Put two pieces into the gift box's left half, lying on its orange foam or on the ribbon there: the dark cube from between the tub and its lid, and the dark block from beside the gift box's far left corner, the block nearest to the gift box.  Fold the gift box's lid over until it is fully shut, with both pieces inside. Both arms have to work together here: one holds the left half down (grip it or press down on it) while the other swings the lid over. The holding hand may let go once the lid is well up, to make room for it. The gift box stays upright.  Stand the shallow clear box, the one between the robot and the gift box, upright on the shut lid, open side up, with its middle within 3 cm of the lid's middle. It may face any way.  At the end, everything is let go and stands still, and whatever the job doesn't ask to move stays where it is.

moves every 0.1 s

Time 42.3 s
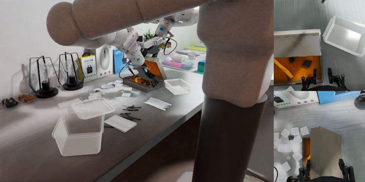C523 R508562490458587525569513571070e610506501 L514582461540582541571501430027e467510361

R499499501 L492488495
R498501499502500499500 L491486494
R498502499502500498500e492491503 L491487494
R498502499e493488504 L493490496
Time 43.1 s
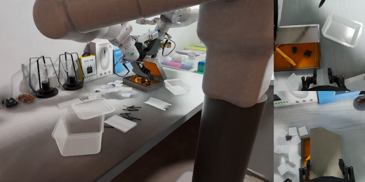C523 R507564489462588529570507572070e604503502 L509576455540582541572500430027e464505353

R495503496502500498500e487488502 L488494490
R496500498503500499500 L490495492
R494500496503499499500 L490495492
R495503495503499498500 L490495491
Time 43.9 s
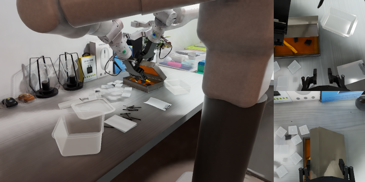C523 R504567486467588534570498572070e594498502 L502572447540582541572500430027e463501344

R495503496503500499500 L490495491
R495504495502499498500e486490499 L489495491
R496505495502499498500e485487499 L488495490
R494502498503500499500 L488496490
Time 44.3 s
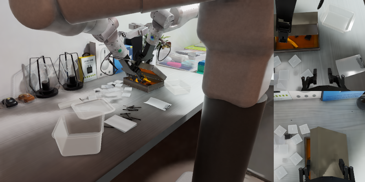C523 R503569485469588537570494571070e589496501 L498571443540582541572500430027e463500340

R494503496502500499500 L488496490e501500488
R496504496502499498500 L490496491
R497504496e489491498 L491495492
R497505497e490490498 L490496490
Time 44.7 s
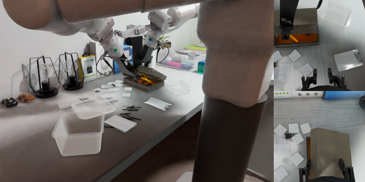C523 R501571483471588538569492572070e585495500 L495569439540582541572500430027e464499335

R496503499 L488495490
R496503498 L487495490
R497504497 L488495490
R498504497501500499500 L490495492
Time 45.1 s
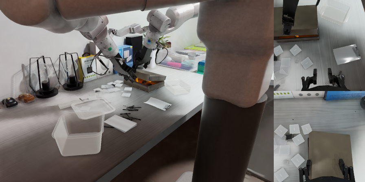C523 R500572483471588539569492572070e584494500 L492568436540582541572500430027e464498331

R498504497e492494498 L490495492
R497503497e492492498 L489495491
R496501498 L488496489
R497501498 L488496489
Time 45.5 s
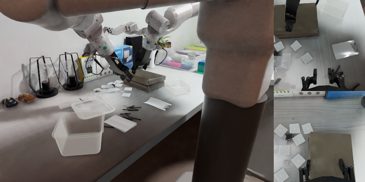C523 R500573482472588539569490571070e581492499 L488566431540582541572500430027e465496327

R498502497 L488495489
R498502497 L489496492
R496498495 L493498496
R495494494 L497499499
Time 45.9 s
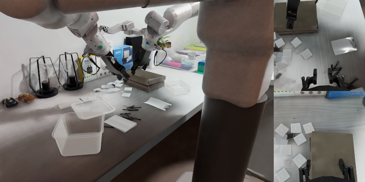C523 R499573481472588539569490571070e580492499 L485565428540582542572501430027e466495324

R495494496 L498499500
R496492498500500501463e497491500 L497499500
R499491499500500501462e498489500 L498499500
R498489500501499501474 L498500500
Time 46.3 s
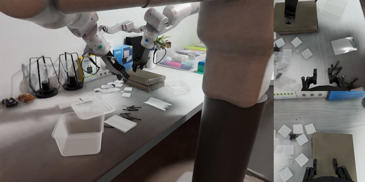C523 R498571480471588539570491571036e579490498 L485565428540582542572501430027e466495324

R498490499500499500493
R499491500
R499492500
R499493500
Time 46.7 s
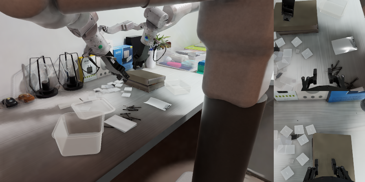C523 R498568480472588539569491572033e579488499 L485565428540582542572501430027e466495324

R500493499
R499493499
R499494499
R499494500
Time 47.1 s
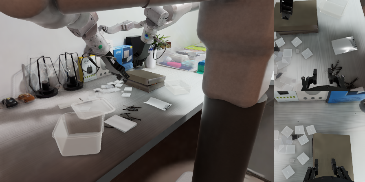C523 R498566480472588539569491572033e579487499 L485565428540582542572501430027e466495324

R499494500
R499494500
R500494499
R500494499
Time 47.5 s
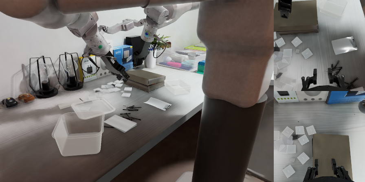C523 R498564480472588539569491572033e579486499 L485565428540582542572501430027e466495324

R499494500
R499494500e498492500
R499494500e498492500
R499494500
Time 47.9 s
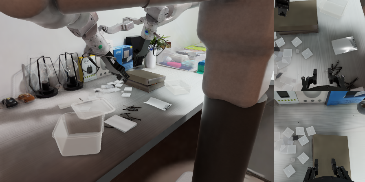C523 R498562481472588539570491571033e579484499 L485565428540582542572501430027e466495324

R499497499
hold
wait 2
R499499500501499501500e500500500
R495498502501497502500e502499501
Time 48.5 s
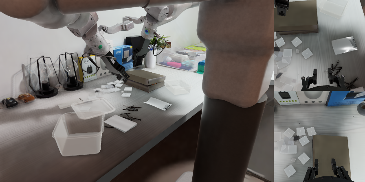C523 R497561480470587539568491572033e580483499 L485565428540582542572501430027e466495324

R491498505501494504500e506497502
R488496509502491506500e511496504
R488495510502488507500e514495505
R488495510502486507500e517493506
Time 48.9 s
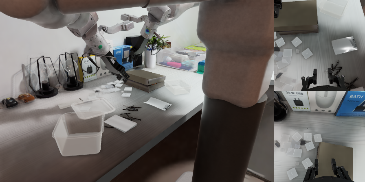C523 R491560483457583535557496582033e584482501 L485565428540582542572501430027e466495324

R490495509503484506500e519493506
R494496506503482506500e522493506
R500498503502481504500e525492506
R508502502501480501500e527492506
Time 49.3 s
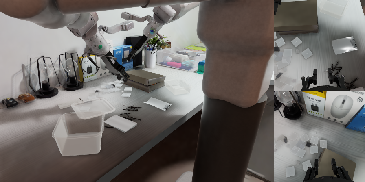C523 R489559483442579522532496595033e592479503 L485565428540582542572501430027e466495324

R515504500501479499500e528492505
R524508498500479497500e530492504
R532511496499480494500e530493503
R540514496499482492500e529494501
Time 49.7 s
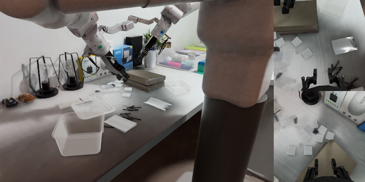C523 R499562481443582503500496600033e604476505 L485565428540582542572501430027e466495324

R545515496498484490500e529494500
R549516496497485489500e528495499
R551515497497487488500e527497498
R552514498497490488500e525498498
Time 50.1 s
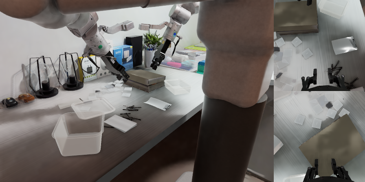C523 R519569479459590489478502598033e614475505 L485565428540582542572501430027e466495324

R549512497496492488500e523498497
R546510497496494489500e520499497
R540507498496495491500e518499497
R533505498497497492500e515500497
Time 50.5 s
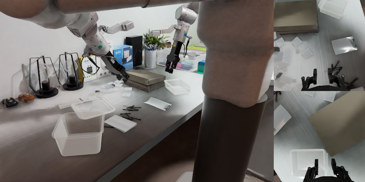C523 R537573478474595481470511595033e622474504 L485565428540582542572501430027e466495324

R523503499498498494500e510500498
R514502498499498497500e506500499
R506501500e503500499
R502500499
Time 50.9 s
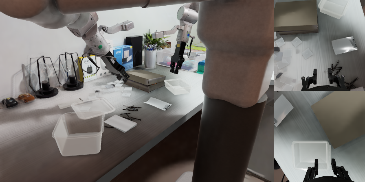C523 R542573478479596479469513594033e624474503 L485565428540582542572501430027e466495324

hold
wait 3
R500506501500500500509
R500512502500500499509
R501513502500500499507
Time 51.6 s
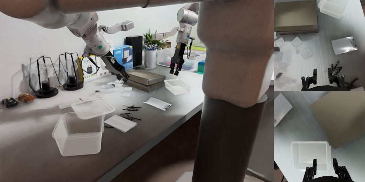C523 R542576478479596479469513594041e623475504 L485565428540582542572501430027e466495324

R500512502
R500512502
R501512502
R501509501
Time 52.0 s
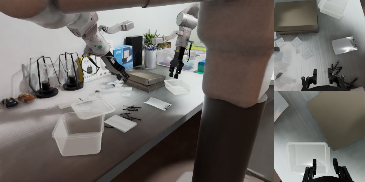C523 R542580479479596479469514594042e621476504 L485565428540582542572501430027e466495324

R500508500
R500508500
R501509500
R501508500
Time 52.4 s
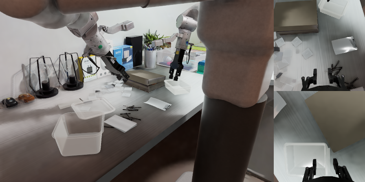C523 R542582479479596479469514594042e620477504 L485565428540582542572501430027e466495324

R500507500
R500506500e500508501
R501506500e500508500
R500506499
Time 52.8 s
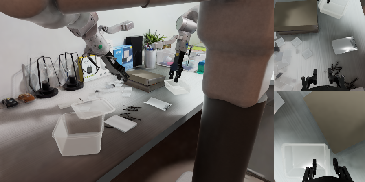C523 R542585479479596479469514594042e620479504 L485565428540582542572501430027e466495324

R500506500
R500504501
R500504500
R500505500
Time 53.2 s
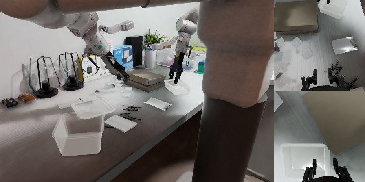C523 R542586479479596479469514594042e620479505 L485565428540582542572501430027e466495324

R500506500
R500506500
R500506500
R501505500
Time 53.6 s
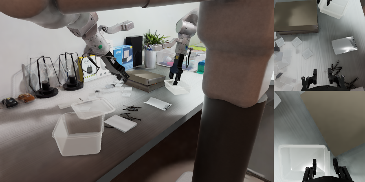C523 R542588479479596479469514594042e619480505 L485565428540582542572501430027e466495324

R501505500
R500505500
R500504500500500500460
R500502500500500500460
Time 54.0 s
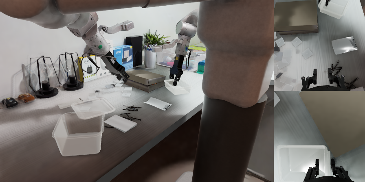C523 R542589479479595479469514594019e618480505 L485565428540582542572501430027e466495324

R500501500500500500471
R500501501500500500491
hold
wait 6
R501494500
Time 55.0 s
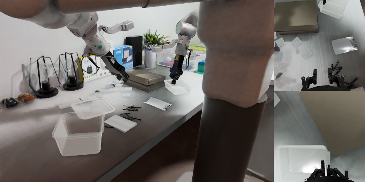C523 R542589479479595479469514594003e619480505 L485565428540582542572501430027e466495324

R502488499
R501484498
R500483497
R499485497
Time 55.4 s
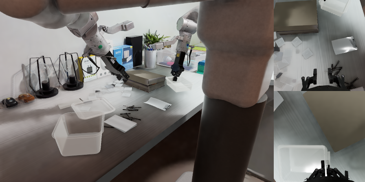C523 R543584479480596480469513594003e621479504 L485565428540582542572501430027e466495324

R499484497
R499483497
R498482497
R499482497
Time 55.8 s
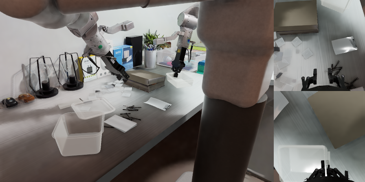C523 R544579478480596480469513594003e623477504 L485565428540582542572501430027e466495324

R499484497
R499484497
R499483497
R499482496
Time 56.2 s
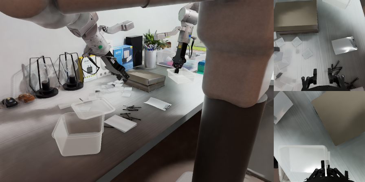C523 R544575478480596480469513594003e626476503 L485565428540582542572501430027e466495324

R499482496
R499484497e503491498
R498490498e500492499
R499495499
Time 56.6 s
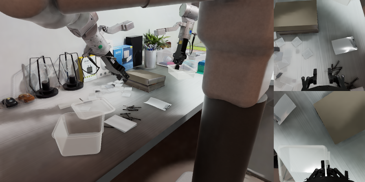C523 R544570478479596480469513594003e627473502 L485565428540582542572501430027e466495324

R499497498
R500498497
R500498497
R499498497
R499499498
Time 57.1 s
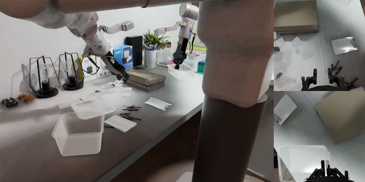C523 R544569477479596479469513594003e627473502 L485565428540582542572501430027e466495324

hold
hold
R497500502e496499501
R489501510e489499503
R479502522e479500505
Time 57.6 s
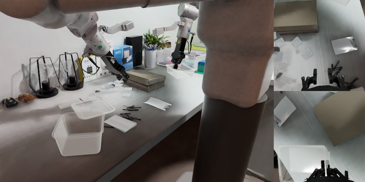C523 R541569479479595479469514594003e624473503 L485565428540582542572501430027e466495324

R468503530500501500498e470501506
R459503532499501501498e463503506
R454503531499501502498e459505505
R451502528499501502498e457507503
